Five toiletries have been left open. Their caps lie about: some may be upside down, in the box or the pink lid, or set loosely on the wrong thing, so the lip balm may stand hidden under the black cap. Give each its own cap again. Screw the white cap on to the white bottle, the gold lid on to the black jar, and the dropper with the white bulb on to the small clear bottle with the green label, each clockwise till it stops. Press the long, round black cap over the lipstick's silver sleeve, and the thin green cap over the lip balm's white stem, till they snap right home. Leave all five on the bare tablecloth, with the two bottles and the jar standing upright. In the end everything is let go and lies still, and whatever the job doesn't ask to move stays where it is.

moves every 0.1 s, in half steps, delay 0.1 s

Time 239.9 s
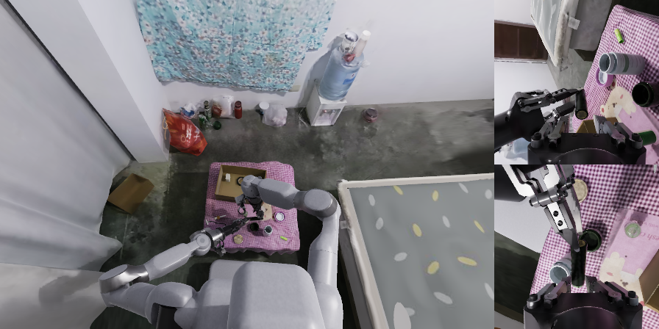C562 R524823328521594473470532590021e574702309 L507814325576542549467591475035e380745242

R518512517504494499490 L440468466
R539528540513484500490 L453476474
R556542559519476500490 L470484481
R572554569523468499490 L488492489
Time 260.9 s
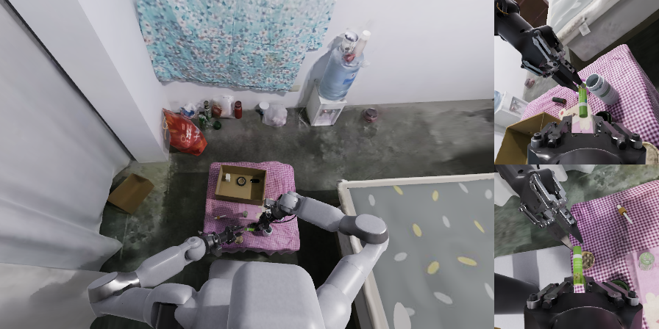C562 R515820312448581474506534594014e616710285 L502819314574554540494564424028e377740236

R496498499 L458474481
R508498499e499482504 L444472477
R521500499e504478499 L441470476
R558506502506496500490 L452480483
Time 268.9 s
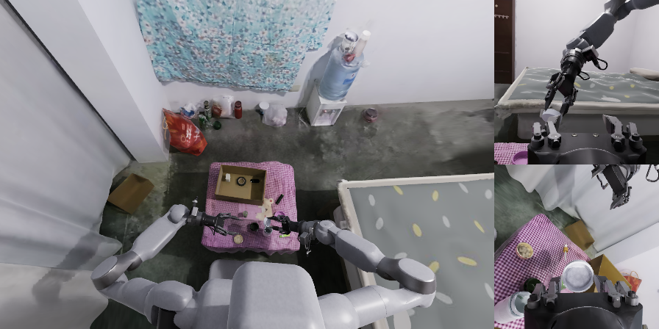C562 R529798317415543530484425564048e640709245 L501784309597511478481482404065e382744252

R439400438529496560490e500536481 L523470511469518489500
R446424453522498547490e494540496 L520480508477514493500
R448442465517498537490 L518488504484510497500
R463466485509498520490 L511496501491504499500
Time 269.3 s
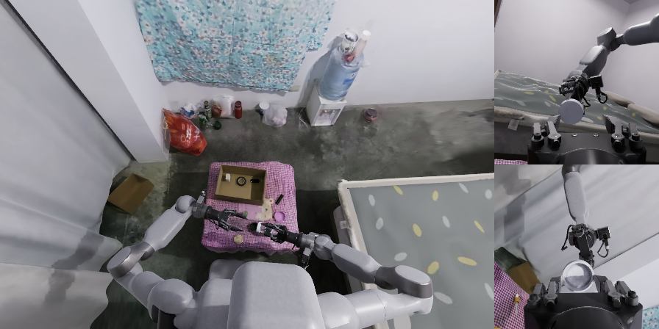C562 R517779306405503532513414548048e640714242 L505779310595500467469467411065e389750260

R480488496503500508490 L510498499e498488513
R491496503 L504504499e495486510
R494498500 L499504498
hold
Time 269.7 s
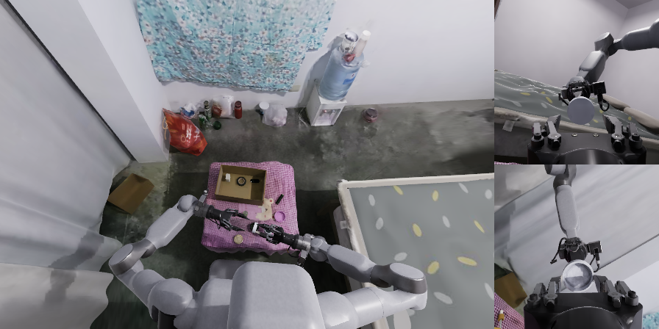C562 R515779306405501532515413548048e639716244 L506779310595499467469466411065e389749262

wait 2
L502502499
L506502498
L515502495
L522502490
L531502485e503498508
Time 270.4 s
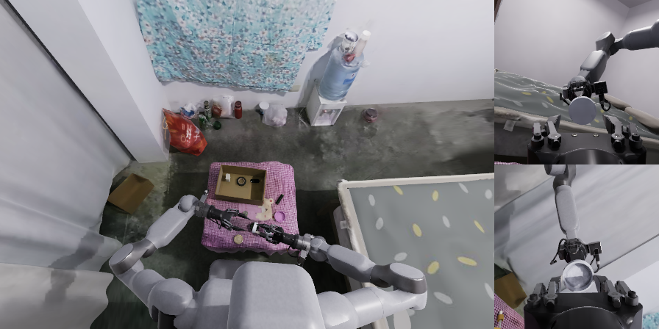C562 R515778306405501532515413548048e639716244 L509779309595500468470466411065e389749263

L537502483e503498509
L533500485
L527498487
L518500492
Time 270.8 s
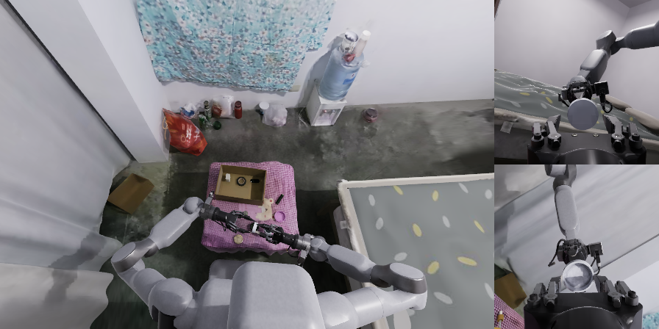C562 R515778306405501532515413548048e639716244 L514779307595499468470466411065e390750264

L513500494
L505500496500500500460
L503500497500500500460
L501502497500500500460
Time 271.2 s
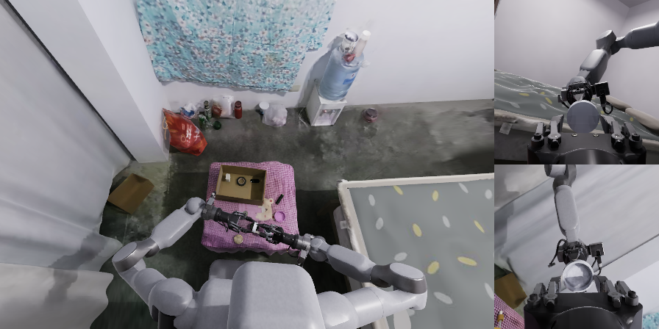C562 R515779307405501532515413547048e639716244 L516779307595499468469466411048e391750264

L501502497500500500460
L501502497500500500460
L501502497500500500460
hold
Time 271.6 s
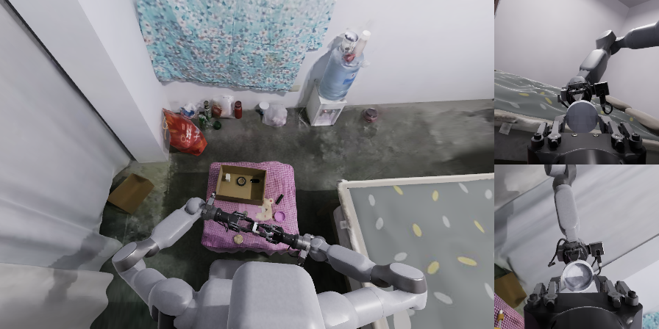C562 R515779307405501532515413548048e639717244 L516779306595499468469466411048e391750264

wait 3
R501500502501500502517
R501500502501500502517
R501498502500500500515
R503502501501500497505
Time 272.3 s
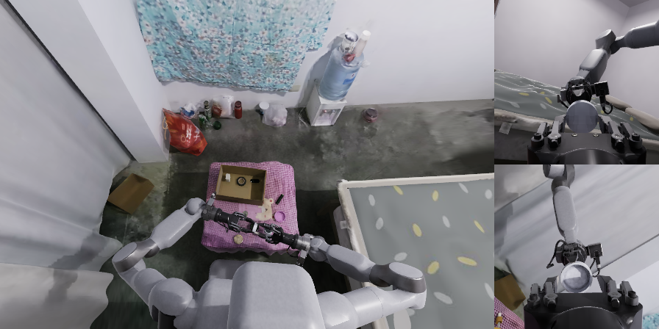C562 R514778306405500532516413548063e639717244 L516780306595499468469466411048e391750264

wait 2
R503502503
R507502502 L493500504499500503490
R510502499 L485502507499500504490
R520502495 L474510515495498523490
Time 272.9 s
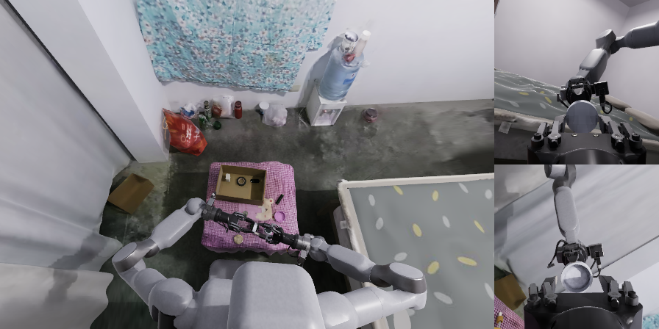C562 R515778306405500532515413547064e639716243 L514780307595503468471463412048e389747264

R527502493 L463520523489498537490
R537510492496502499500 L460524526489494554490
R544520492493504498500 L463532527485492568490
R545538495484504497500 L467522522489490561490
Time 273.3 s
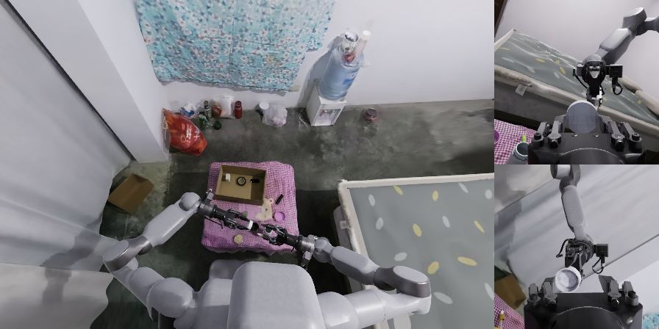C562 R521779304405501532516414549064e640714240 L507787311589533470491447416048e385740266

R542550499477506495500 L477514520492490551490
R541570507468510494500 L479518513493490542490
R537584509461510496500 L484512514497490535490e486382560
R534594512456512496500 L480516511497490535490e491358566
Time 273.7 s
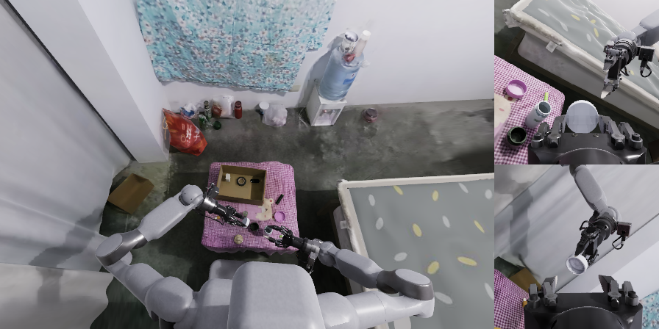C562 R528790305407510536518427565064e640714240 L504790315578557474515443420048e383726273

R535598516456514494500 L476518510497492535490
R537596515456516496500 L475518508497490535490
R538596519456518496500 L476518510497488535490
R537598515456520496500 L475518513498486539490
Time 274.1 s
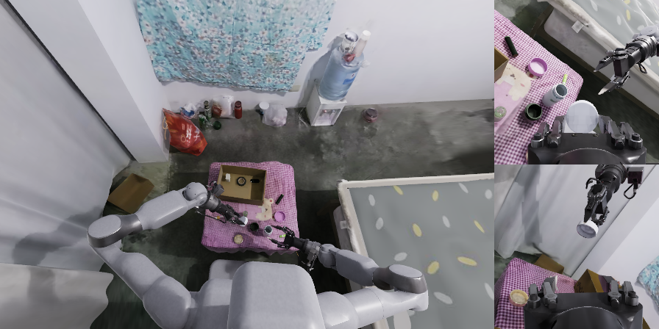C562 R535809309412524541526451583064e638717244 L500794318565573478535446424048e386701285

R534598514459520497500 L472522516500484542490
R529598511459522497500e488534508 L468526517500478551490e586368560
R526602508459524497500e488540502 L463530523503472558490e603380560
R521596506462524500500 L458532525507468563490
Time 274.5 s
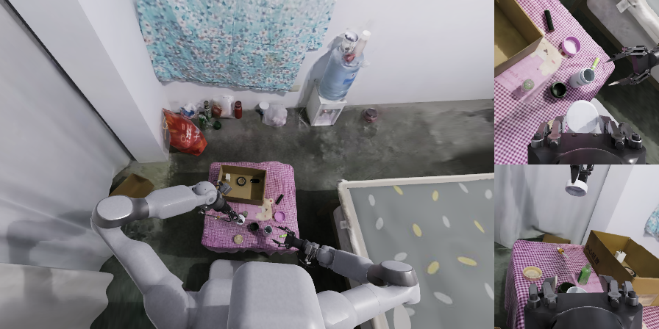C562 R540828312420538546540477589064e636723248 L495799322539591487565463434048e401680296

R518594504464524500500 L462534524509466563490
R516580505470520498500 L470534519509472552490e629446549
R513566500476516498500 L477534518512478540490e617466539
R511544501485512499500e494524489 L480528517508486525490
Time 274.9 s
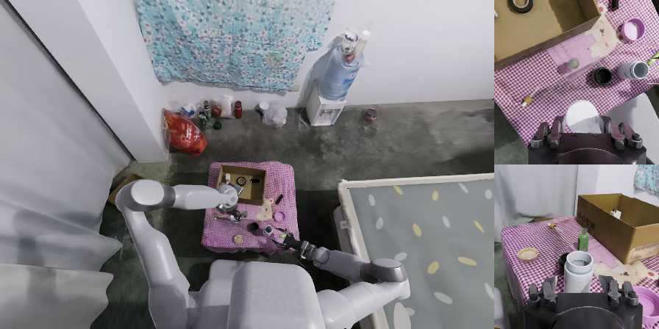C562 R542843314426548548553496585064e633729249 L488806326505600499586495450048e422668306

R509530497489506499500e498520482 L492520507503494509490
R508514499496504499500 L496510506
R510506503 L498504501
R506504498
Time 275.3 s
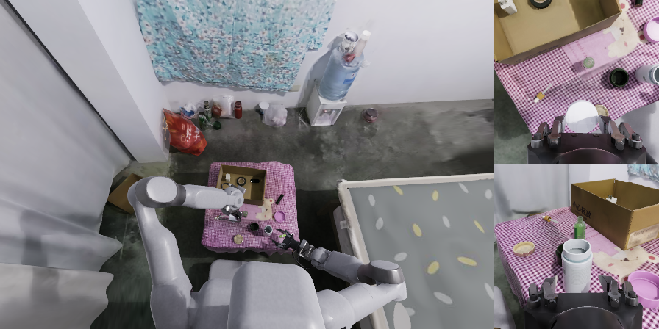C562 R543847313428550548555500583064e633732248 L488809326501600500588500452048e429668308

R504504499
R504504499
R504504499
R506504498
R506504498
R504504499
R504502499
R504502501
R504502501
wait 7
R493506504
R486510509
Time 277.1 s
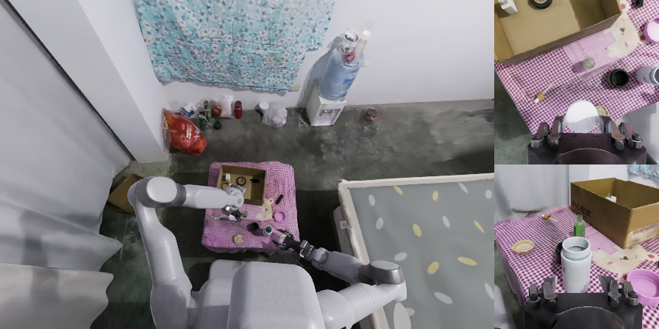C562 R543848313428550548555500583064e632733249 L488809327500600500588500452048e429668308

R468520519
R460528524
R460528524
R467526522
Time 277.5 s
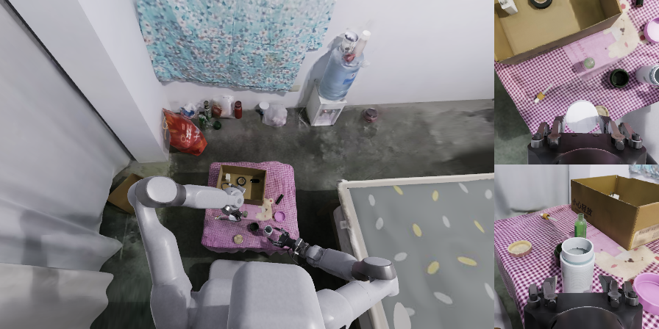C562 R536852318428550548555500583064e629737252 L488809327500600500588500452048e429668308

R480518515e487526498
R488508508e493518492
R499504503500500500495
R499502498500500500495
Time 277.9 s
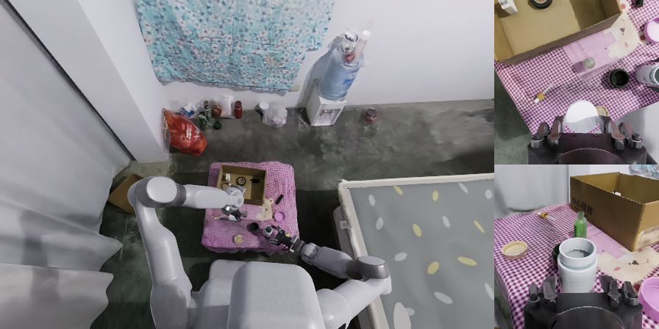C562 R534854320428550548555500583062e626741253 L488809327500600500588500452048e429668308

R497500499500500500492
R497500499500500500492
R496500499500500500492
R496498499500500500492
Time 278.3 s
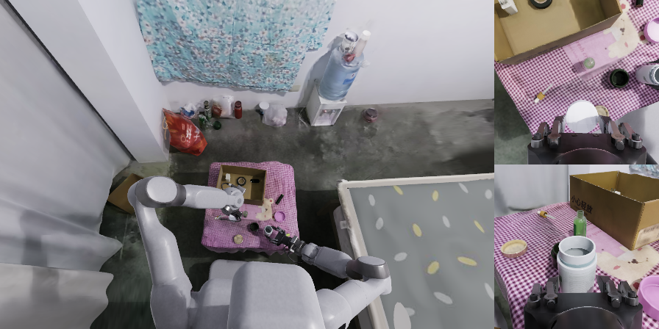C562 R534855320428551548556499583053e626741253 L488809327500600500588500452048e429668308

R496498499499500503492
R496498499501500502492
R498498501500500500495
R496498499500500500495
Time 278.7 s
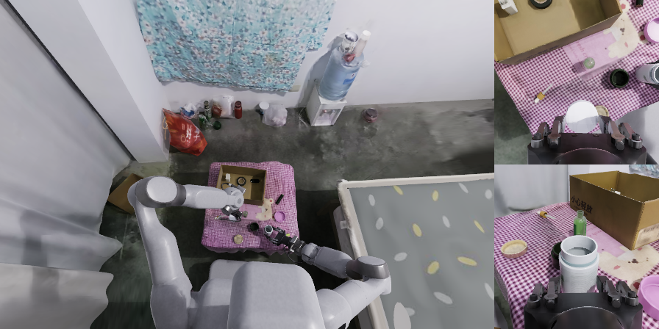C562 R534855320428551548556500583050e626741253 L488809327500600500588500452048e429668308

R496498499501500502506
R496498499
hold
R496498499
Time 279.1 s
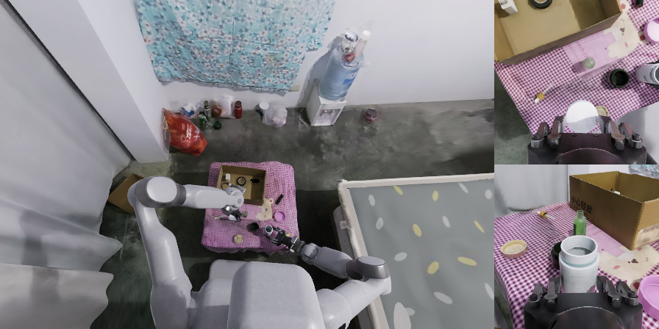C562 R534855320428550548556500583050e626741253 L488809327500600500588500452048e429668308

R496498499
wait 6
R496488501
R494476500
R480448505
R469428508
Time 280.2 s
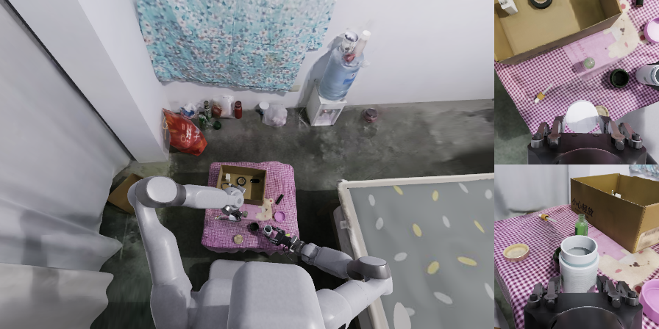C562 R532851320429551548556500583050e627739252 L488809327500600500588500452048e429668308

R441420514
R427426514
R408450514
R402472516e472536518 L500502500
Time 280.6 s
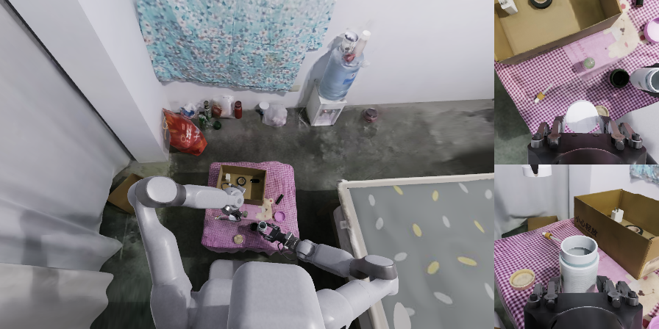C562 R517838323428550548556500583050e626739255 L488809327500600500588500452048e429668308

R394496517e459554522 L500508500
R396508518 L500514500
R403524518 L500528500
R416536520 L500540500
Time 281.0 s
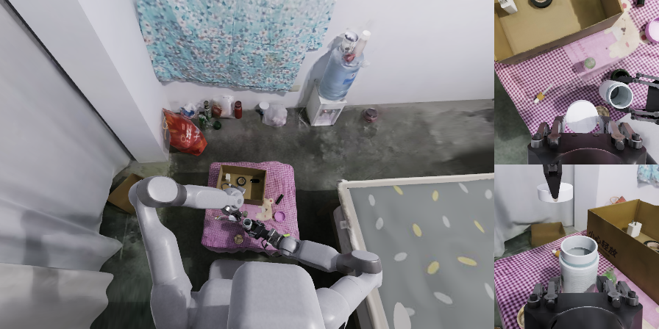C562 R498838327427549548555500583050e618747260 L488812327501600500588500452048e429671309

R432556517 L499554498e499552517
R442570516 L499564498e498562518
R464568512e445550500 L503568497
R480558509e458540493 L503568497
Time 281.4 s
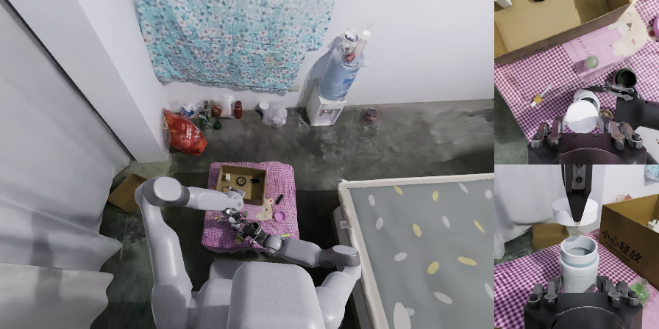C562 R484849329427549548555500584050e606757264 L487824327500600500588500452048e430680312

R496540506 L501558497
R501522504 L499550496e498550507
R503510503 L500530500e492536503
R503504501 L504516499
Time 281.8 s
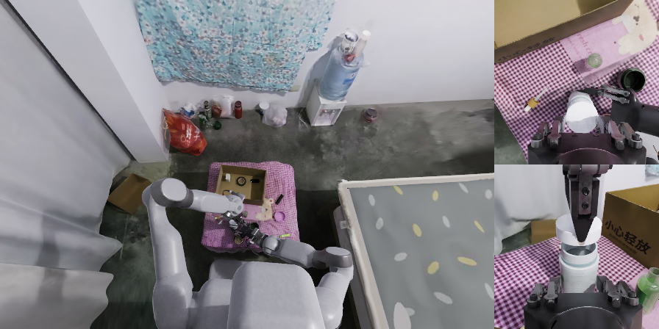C562 R483854330428550548556500583050e602761264 L487834326500600500588500452048e431688314

R502504499 L503504503
R504504499
R504504499
R502504499
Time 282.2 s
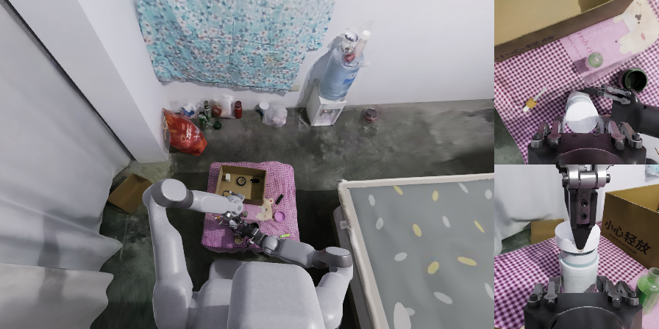C562 R483854330428549548556500583050e602761264 L487834327500600500588500452048e430690314

hold
R504504499
R504504499
R504504499
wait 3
L499502503
L497508503
L497514503
L496518501498500501490
L496520501
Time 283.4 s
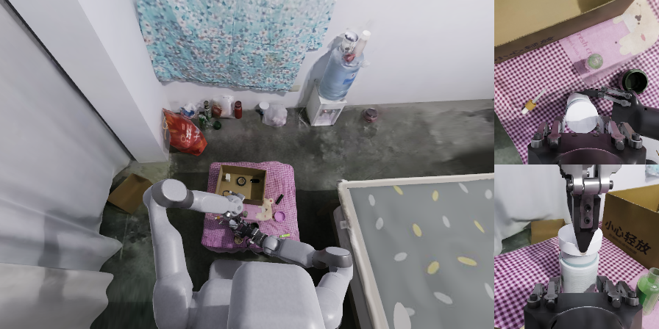C562 R483854330428549548556500583050e602761264 L487836328500600500588500452048e431691314

L498518501
L500516500
L500510500
L502510499
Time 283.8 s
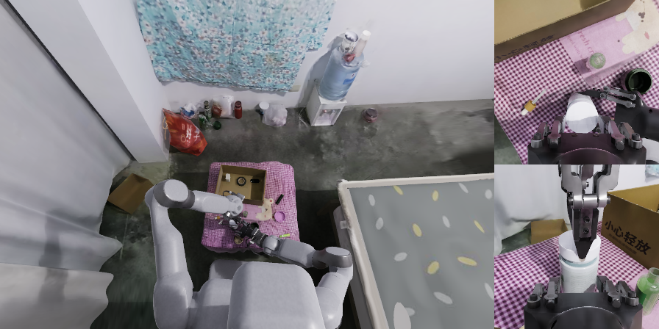C562 R483854330428549548556500583050e602761264 L487838328500600499588500452048e432693315

L501510497500532500490
L499510498500564500490
L499508498500584500490
L499504498500592500490
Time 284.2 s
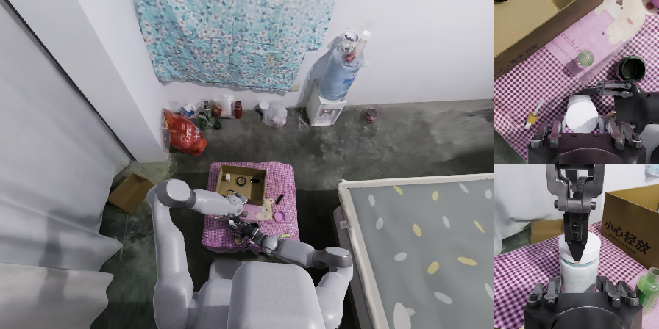C562 R483854330428549548556500583050e602761264 L487839328500600500562500421048e435691315

L499500498501588502490
L499498498501584502490
L499498498500580500490e554466503
L499498498500574500490
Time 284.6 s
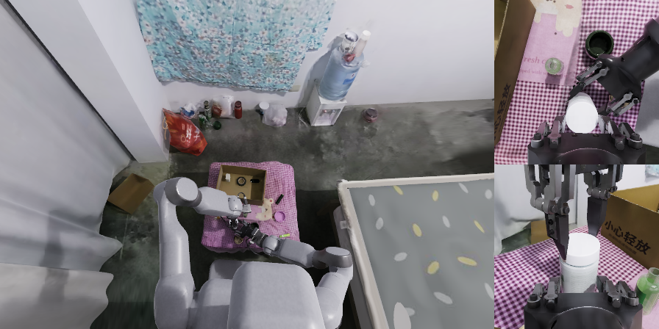C562 R483854330428549548556500583050e602761264 L487839328500600500504500400048e442687316

L500498500501576502490
L499498498501578502490e517492501
L499498498500582500490e500498500
L503500497497582499490
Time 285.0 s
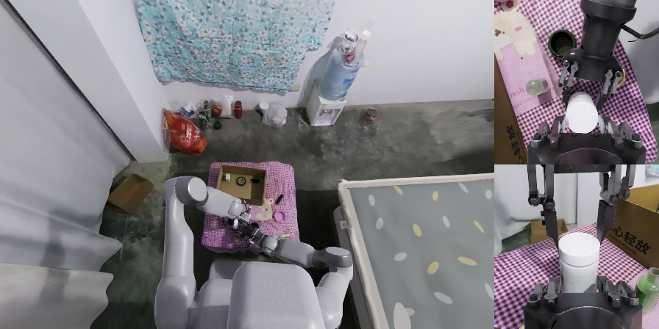C562 R483854330428549548556500583050e602761264 L487839328499600501448500414048e449682316

L502498499498592501490
L502498499501598502490e506496500
L497498499501600502490e484504501
R496498501 L501500497499596498490
